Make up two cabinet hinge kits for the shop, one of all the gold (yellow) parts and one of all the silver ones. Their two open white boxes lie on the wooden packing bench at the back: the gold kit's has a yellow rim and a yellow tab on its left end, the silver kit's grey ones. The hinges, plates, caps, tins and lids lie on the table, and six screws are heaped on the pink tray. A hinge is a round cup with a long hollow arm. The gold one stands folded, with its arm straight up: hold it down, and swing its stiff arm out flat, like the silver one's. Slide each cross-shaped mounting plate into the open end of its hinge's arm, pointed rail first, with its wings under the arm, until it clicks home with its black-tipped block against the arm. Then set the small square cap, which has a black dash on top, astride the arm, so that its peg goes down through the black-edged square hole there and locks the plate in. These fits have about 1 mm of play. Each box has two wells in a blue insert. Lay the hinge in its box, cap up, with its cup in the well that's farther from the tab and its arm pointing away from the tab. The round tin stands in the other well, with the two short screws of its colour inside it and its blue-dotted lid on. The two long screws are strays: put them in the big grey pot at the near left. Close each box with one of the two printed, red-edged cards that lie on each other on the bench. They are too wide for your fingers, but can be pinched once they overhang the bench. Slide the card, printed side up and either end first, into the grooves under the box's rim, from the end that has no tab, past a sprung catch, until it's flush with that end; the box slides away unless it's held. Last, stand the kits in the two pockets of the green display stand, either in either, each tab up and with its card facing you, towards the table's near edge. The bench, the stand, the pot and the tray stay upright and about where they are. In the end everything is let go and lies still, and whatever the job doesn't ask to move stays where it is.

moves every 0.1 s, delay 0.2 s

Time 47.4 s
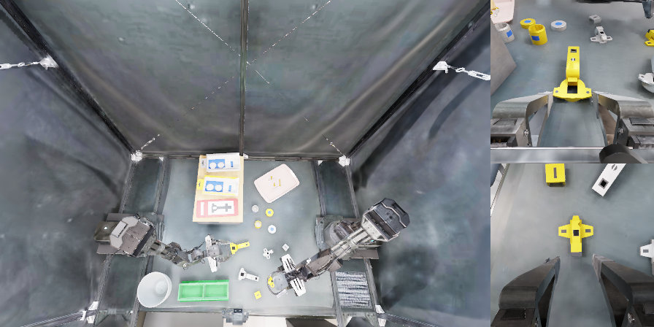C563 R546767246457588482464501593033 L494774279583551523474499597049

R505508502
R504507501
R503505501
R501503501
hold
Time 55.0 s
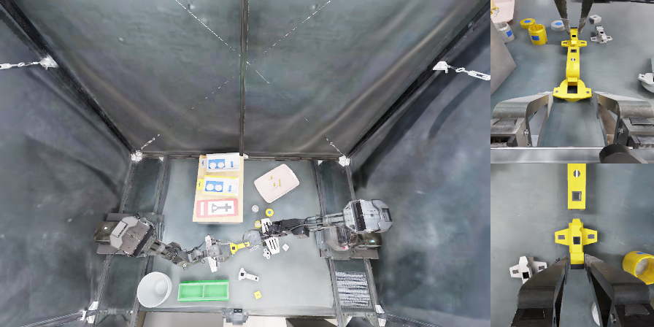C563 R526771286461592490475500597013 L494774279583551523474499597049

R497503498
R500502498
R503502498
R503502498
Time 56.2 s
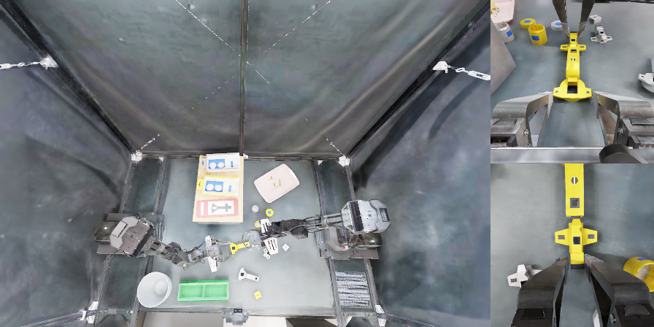C563 R525773285458590490476500597013 L494774279583551523474499597049

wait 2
R499500500
R497500499
R494500499
R492499498499499500490
R489497497
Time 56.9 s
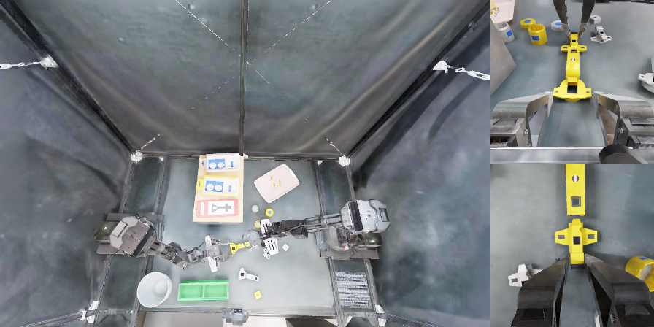C563 R525773285459591490477500597013 L494774279583551523474499597049

R487496498
R489496498
R489496498
R487495498501500501490
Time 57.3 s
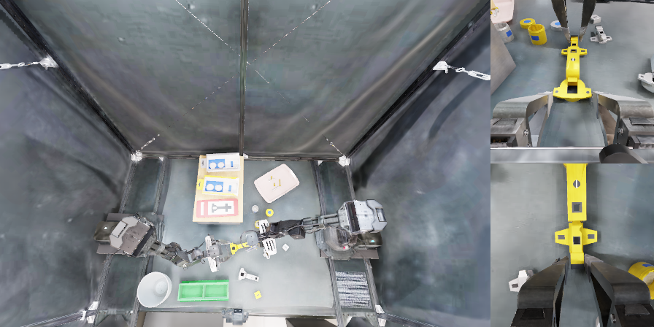C563 R523774284460591489476501597013 L494774278583551522474499597049

R486495497
R484494496
R482493496501499503490
R500500500500500500490
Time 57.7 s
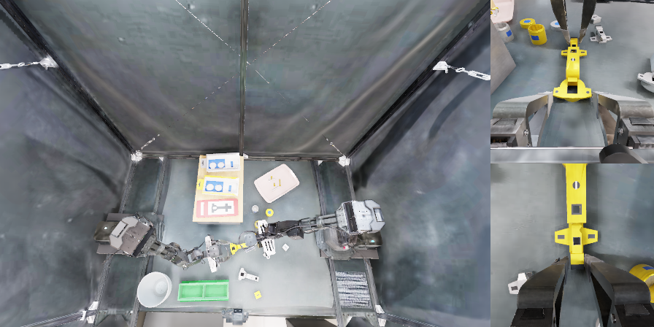C563 R523775284462592490476501597014 L494774278583551522474499597049

R500500500500500500490
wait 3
R496499499
R493499499
R493499498
R490499497
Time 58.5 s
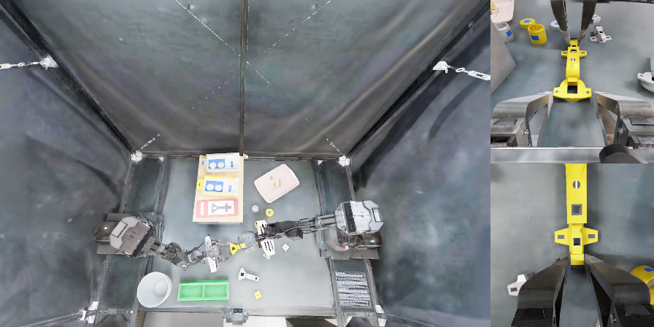C563 R522775284463593490476501597014 L493774278583551522474499597049

R487498497
R500500500500500500490
hold
hold
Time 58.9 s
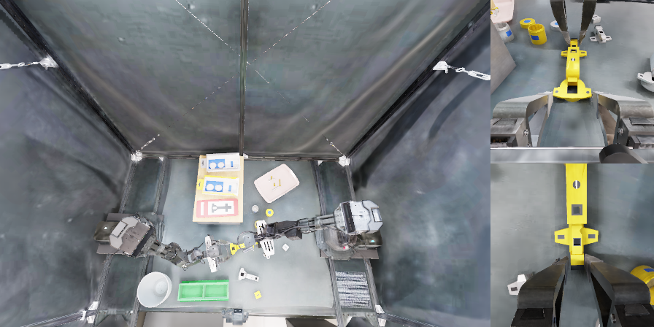C563 R522775284465593490476501597014 L493774278583551522474499597049

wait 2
R496501500
R493500498
R491500497
R488500497
R485499496
